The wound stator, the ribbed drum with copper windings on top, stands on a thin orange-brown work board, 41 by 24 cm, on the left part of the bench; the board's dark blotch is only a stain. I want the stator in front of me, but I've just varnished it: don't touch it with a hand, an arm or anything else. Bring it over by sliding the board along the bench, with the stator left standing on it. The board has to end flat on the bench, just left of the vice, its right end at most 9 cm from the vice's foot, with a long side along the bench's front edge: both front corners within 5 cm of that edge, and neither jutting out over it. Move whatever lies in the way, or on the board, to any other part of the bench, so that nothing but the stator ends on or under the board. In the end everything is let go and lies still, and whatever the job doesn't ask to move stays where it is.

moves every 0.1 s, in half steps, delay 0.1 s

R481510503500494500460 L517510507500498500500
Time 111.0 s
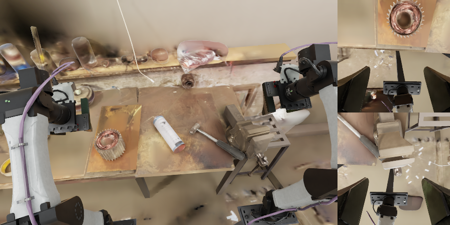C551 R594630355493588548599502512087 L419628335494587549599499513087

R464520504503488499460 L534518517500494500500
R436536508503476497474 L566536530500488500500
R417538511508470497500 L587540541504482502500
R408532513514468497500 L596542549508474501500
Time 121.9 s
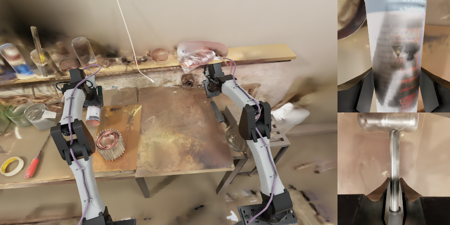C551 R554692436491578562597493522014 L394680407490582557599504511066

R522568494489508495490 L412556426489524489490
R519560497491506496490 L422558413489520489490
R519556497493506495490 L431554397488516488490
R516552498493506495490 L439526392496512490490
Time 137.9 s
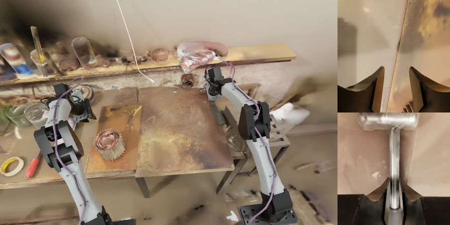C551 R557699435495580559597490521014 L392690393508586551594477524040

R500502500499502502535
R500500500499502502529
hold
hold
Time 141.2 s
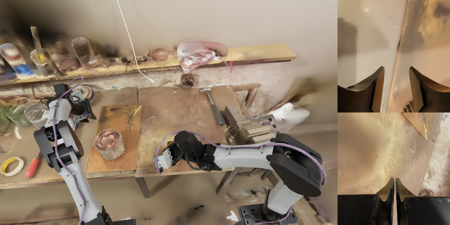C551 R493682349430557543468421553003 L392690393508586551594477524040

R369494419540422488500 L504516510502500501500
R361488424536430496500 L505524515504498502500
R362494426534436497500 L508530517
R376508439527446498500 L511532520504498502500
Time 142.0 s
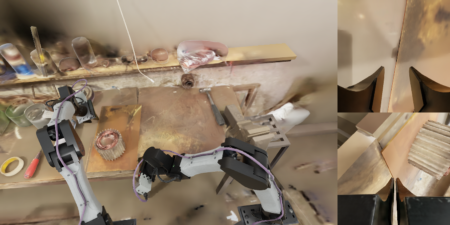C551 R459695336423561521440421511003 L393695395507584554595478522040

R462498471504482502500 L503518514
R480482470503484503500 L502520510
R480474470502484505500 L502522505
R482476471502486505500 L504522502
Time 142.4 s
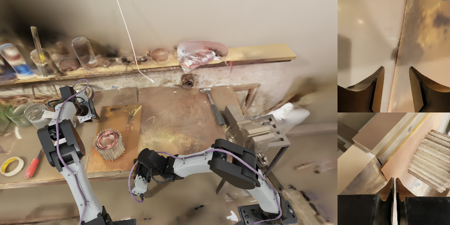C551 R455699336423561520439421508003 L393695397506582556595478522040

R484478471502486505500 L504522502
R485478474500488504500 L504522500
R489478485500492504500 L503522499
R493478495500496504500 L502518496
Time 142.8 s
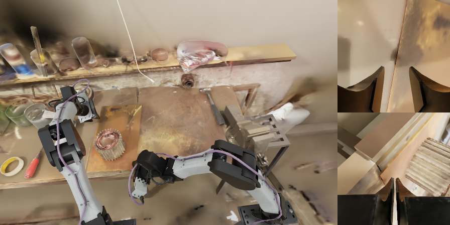C551 R453698333422561516439421505003 L394696398505583556595478524040

R497480501 L501510498
R499482502
R498482504
R500484504
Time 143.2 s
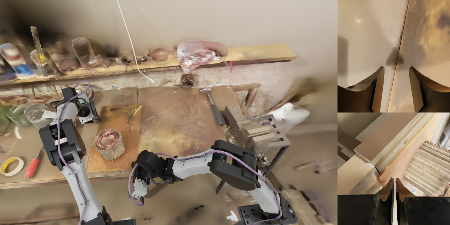C551 R453698332422561514439421504003 L394698397505583555594478524040

R500484504
R501486503
R501492503
hold
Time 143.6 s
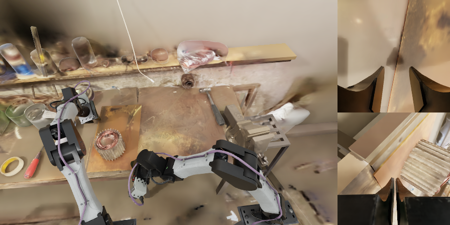C551 R452696332421559514440420504003 L394698397505583555594478524040

R504506502
R504508502
R504506502
R502506501
R502506501
R502506501
R501506503
R502506501
R502514505
R503524508
R505534509
R504542506
R507548505
R509556504498500495500
R519578501496502490500
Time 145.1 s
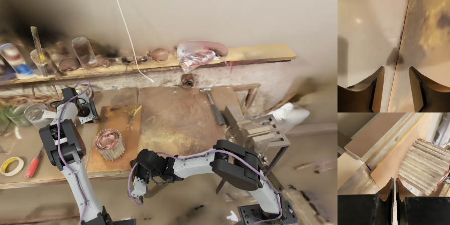C551 R452695332420558515442419503003 L394698397505583555594478524040

R528598501494502482500
R528596501494502484500
R532596501494502482500
R534592501494502482500
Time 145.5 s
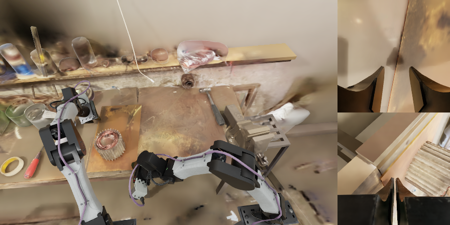C551 R453700332422561514439421504003 L394698397505583555594478524040

R533592503494504482500
R536598502493504482500
R539604501491504479500
R543610501490504476500
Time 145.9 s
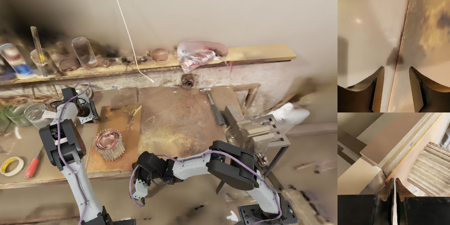C551 R453701332422561514439421504003 L394698397505583555594478524040

R548616499489504474500
R553620498490504472500
R555624497489504469505
R555624497489504469505
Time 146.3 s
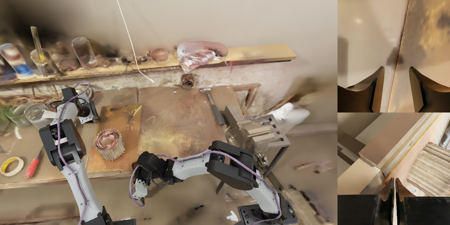C551 R453701332421560514440420504003 L394698397505583555594478524040

R555624497489504469500
R555624497489504469500
R555624497489504469500
R556624495487504469500
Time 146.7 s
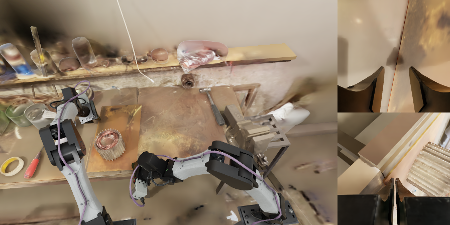C551 R453701332421560514440420504003 L394698397505583555594478524040

R556624495487504469500
R556622495487504469500
R557620494487504469500
R559620494488504467500
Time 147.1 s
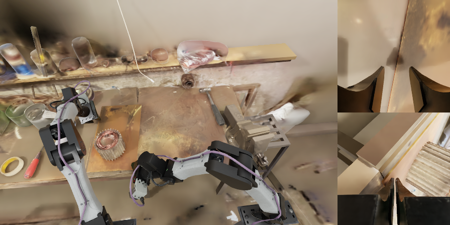C551 R452701332420559515441419503003 L394698397505583555594478524040

R559620494488504467500
R559620494488504467500
R559618494488504467500
R557618494488504467500
R559618494488504467500
R557618494488504467500 L500508500504500500500
R557616494488504467500 L500518500508498501500
R557616494488504467500 L502532494503498499500
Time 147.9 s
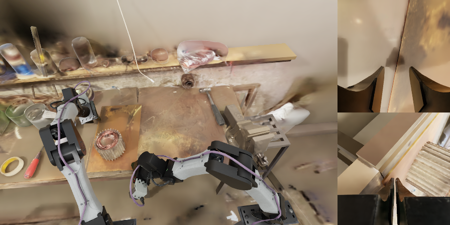C551 R452701333420559515441419503003 L394699397505583555595478524040

R557616494488504467500 L504530491498498499500
R557616494488504467500 L516538483492500494500
R559616494488504467500 L531546474487500490500
R557614494488504467500 L544544473485502489500
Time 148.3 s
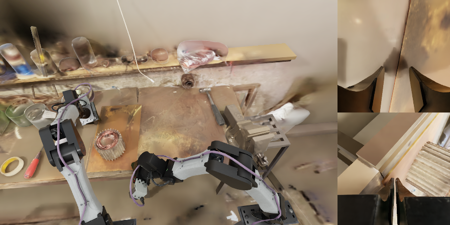C551 R452701333420559515441419503003 L394700398504582557595478524040

R557614494488504467500 L557542474485502489500
R557614494488504467500 L567542474482504486500
R557614494488504467500 L579544473482506481500
R557612494488504467500 L583542474481508477500
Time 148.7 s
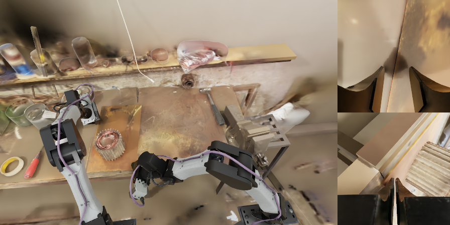C551 R452701333420559515441419503003 L396700398504581558595479524040

R559612494488504467500 L581542473484510476500
R557612494488504467500 L577538483488512477500
R557612494488504467500 L575530493491516479500
R559612494488504467500 L590530503491520479500
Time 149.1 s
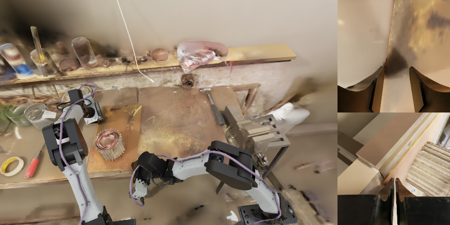C551 R452701333420559515441419503003 L399700399505581559595478522040

R559612494488504467500 L607528515491526479500
R557610494488504467500 L621528523493530480500
R557610494488504467500 L635528531493536480500
R558610492488504467500 L642530529494536478500
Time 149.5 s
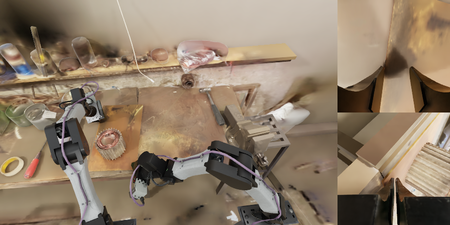C551 R452701333420559515441419503003 L402700402506581559596479519041

R558608492488504467500 L640534524495536476500
R558608492486504466500 L638538517493536475500
R556604491485504468500 L635542514491536475500
R557604489485504468500 L642542512491536475500
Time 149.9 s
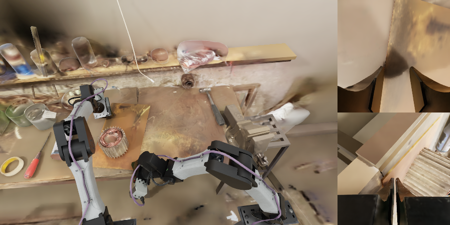C551 R452701333420558515441419503003 L410700408510579560598481509041

R557602489485504468500 L645540507489538474500
R555600488485504468500 L632542497488532473500
R556598487486504466500 L625546492486532472500
R556598487486504466500 L619548485486528472500
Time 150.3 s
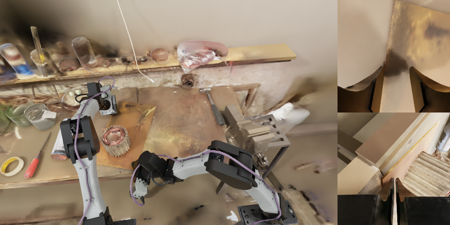C551 R452701333420558515441419503003 L417700413514578561598481501041

R556596487486504466500 L617546484485528474500
R556594487486504466500 L620542483485528474500
R556592487486504466500 L620542483485528474500
R556590487486504466500 L621542481483528473500
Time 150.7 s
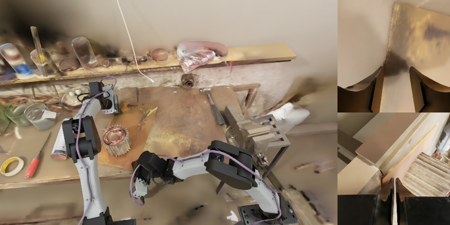C551 R452701333420558516441419503003 L420700414516577562598481498041

R556590487486504466500 L619540481483528473500
R556590487486504466500 L616540477483528473500
R556590487485504468500 L610544475483526473500
R556590487485502468500 L605544473480524474500
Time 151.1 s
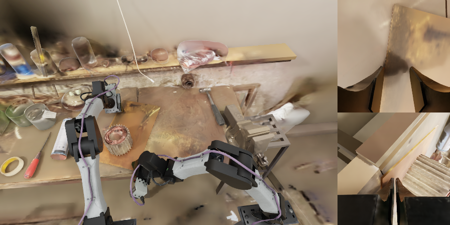C551 R453701334420558516441419503003 L423700416519576562598481494041

R554590486486502466500 L601544471480522474500
R554592486486502466500 L598544470480522474500
R554590486485504468500 L596546469480522474500
R554590486485504468500 L596548469480520474500
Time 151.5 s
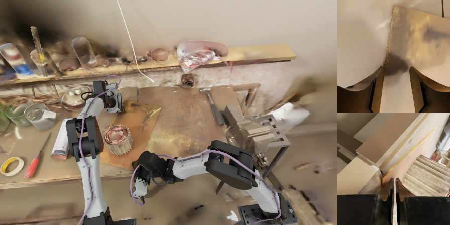C551 R453701334420559516441419503003 L424700416519576562598481493041

R554590486485502468500 L596548469480520474500
R554590486485502468500 L596548469480520474500
R554590486486502466500 L594548468480520474500
R554590486485502468500 L596548469480520474500
R554590486485502468500 L596548469480520474500
R554590486485502468500 L596550469480520474500
R554590486485502468500 L596550469480520474500
R547568487488502471500 L594550468480520474500
R539548490490502476500 L594550468480520474500
R530524491493502482500 L596550469480520474500
R522502494497502488500 L594550468480520474500
R512480497497502492500 L594550468480520474500
R503460497498504499500 L594550468480520474500
R488456486488516503500 L592550467480520474500
R475454476479528509500 L590548466480520476500
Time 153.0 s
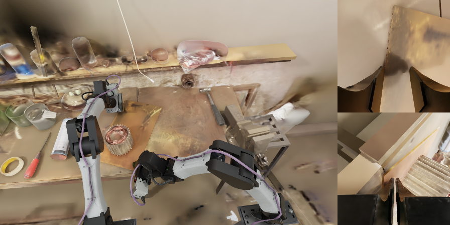C551 R454701333422561515439421505003 L425700416520576562598480492041

R464454467469540513500 L588548467480520476500
R453454456464546519500 L588548467480520476500
R451456457465548522500 L588548467480520476500
R462466477476538520500 L588548467480520476500
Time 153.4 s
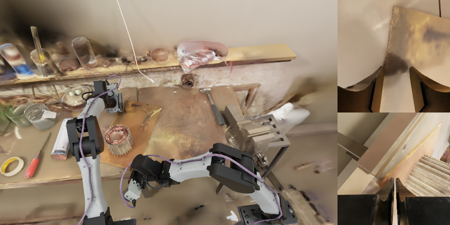C551 R451698328424563518442423526003 L425700416520576562598480492041

R476478494486526513500 L588548467480520476500
R484482506495518511500 L588548467480520476500
R482476507500512511500 L588546467480520476500
R476470505503508512500 L588546467480520476500
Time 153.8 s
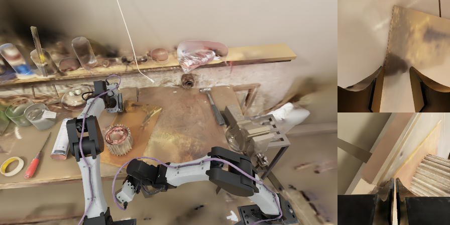C551 R450699325426563521447425539003 L425700416520576562598480492041

R474466504503506512500 L588546467480520476500
R477470503503504512500 L588546467480520476500
R481476499502502510500 L588546467480520476500
R487486495501500507500 L588544467480520476500
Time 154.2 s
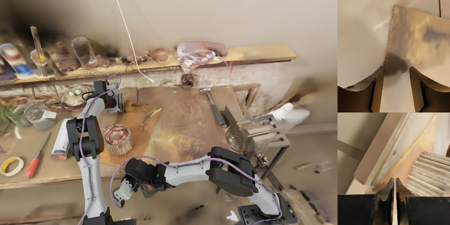C551 R449697327425562524450423541003 L425700416520576562598480492041

R489488495502498505500 L588544467480520476500
R490490498 L588544467480520476500
R493492501 L588544467480520476500
R495494502 L588544467480520476500
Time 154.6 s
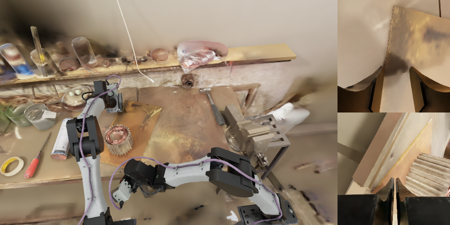C551 R448696326424560524452422540003 L425700416520576562598480492041

L588542467480520476500
L588542467480520476500
L588542467480520476500
L588542467480520476500
R499508497499494497500 L588542467480520476500
R495516496500490496500 L588542467480520476500
R492526492498488495500 L588542467480520476500
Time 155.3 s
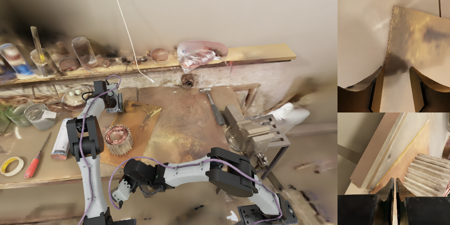C551 R447695326423559524452422540003 L425700416520576562598480492041

R493532491496486494500 L588542467480520476500
R495534491496488494500 L588542467480520476500
R497532492495488496500 L588542467480520476500
R499528493496490498500 L588542467480520476500
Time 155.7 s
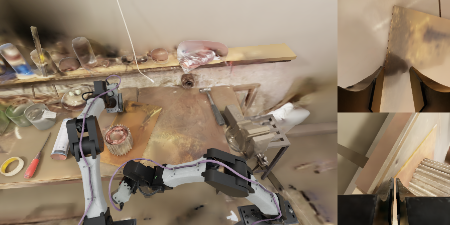C551 R446700325424561522449423538003 L425700416520576562598480492041

R498526495498492499500 L588542467480520476500
R505532493495494496500 L588542467480520476500
R512542492493494491500 L588542467480520476500
R521552491492494488500 L588542467480520476500
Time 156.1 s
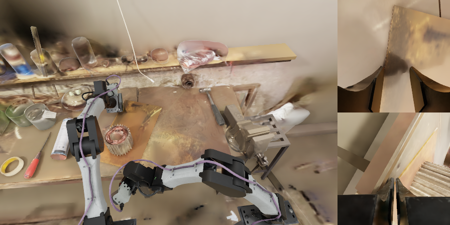C551 R445701325423560521449422536003 L425700416520576562598480492041

R524560489492494483500 L588542467480520476500
R529564488490496483500 L588542467480520476500
R533570488489496480500 L588542467480520476500
R537576485488496477500 L588542467480520476500
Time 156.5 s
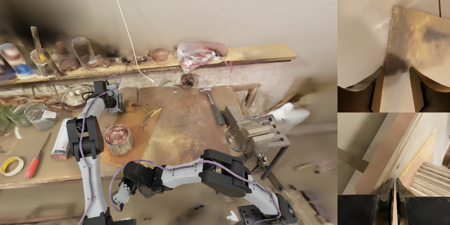C551 R444701325422559521450421536003 L425700416520576562598480492041

R539582484487496475500 L588542467480520476500
R541584485487496475500 L588542467480520476500
R544586484486496472500 L588542467480520476500
R546588485486496472500 L588542467480520476500
R546588485486496472500 L588542467480520476500
R546588483486496472500 L588542467480520476500
R546588483486496472500 L588542467480520476500
R546588483486496472500 L588542467480520476500
R546588483486496472500 L588542467480520476500
R546588485486496472500 L588542467480520476500
R546588483486496472500 L588542467480520476500
R546586483486496472500 L588542467480520476500
R546586483486496472500 L588542467480520476500
R546586485486496472500 L588542467480520476500
R546586483486496472500 L588542467480520476500
R546586485486496472500 L588542467480520476500
R557592494484498467500 L588542467480520476500
R568596505481502462500 L588542467480520476500
R573596511481502462500 L588542467480520476500
R579596518481502462500 L588542467480520476500
R582592526485504463500 L588542467480520476500
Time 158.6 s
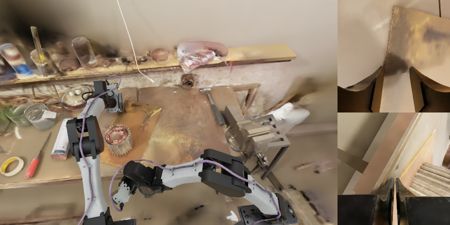C551 R444701326422559520450421536003 L425700416520576562598480492041

R586590532485506463500 L588542467480520476500
R588586539490512463500 L588542467480520476500
R591580552493516465500 L588542467480520476500
R596576566496522464500 L586542467480518476500
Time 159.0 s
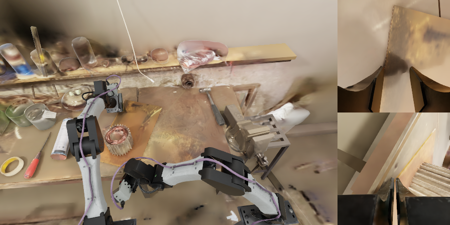C551 R444701327421559518450421536003 L425700416520576562598480492041

R598570581500526465500 L586542467480518476500
R599570579500526465500 L586544467480518476500
R599570579500526465500 L586544467480518476500
R600570577500526465500 L581542467480518476500
R603566591501530466500 L573540466479516478500
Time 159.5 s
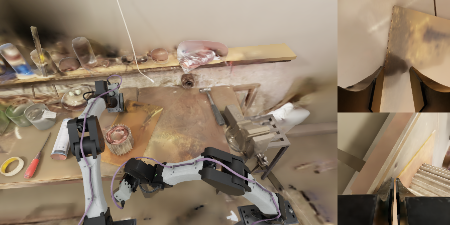C551 R444701327421559518449421536003 L427700417522575562597480490041

R602564588501530466500 L566540463479514478500
R601562586501530466500 L562540461478514480500
R601562586501530466500 L560542460478514480500
R601564586501530466500 L560542460478514480500
R601564586501530466500 L560542460478512480500
R601564586501530466500 L560542460478514480500
R601564586501530466500 L560542460478514480500
R601564586501530466500 L560540460478514480500
R601564586501530466500 L562540461478514480500
R601564586501530466500 L560540460478514480500
R601564586501530466500 L560540460478512480500
R601566586501530466500 L560540460478514480500
R601566586501530466500 L560538460478514480500
R500500500500500500500 L560538460478514480500
L560538460478514480500
R503502508 L560538460478512480500
R505502509 L560538460478514480500
R509506493495498496500 L560536460478514480500
R513510475491496492500 L560536460478512480500
R524516473491496490500 L560536460478514480500
R536520476489498489500 L560534460478514480500
R545532476488498486500 L560534460478514480500
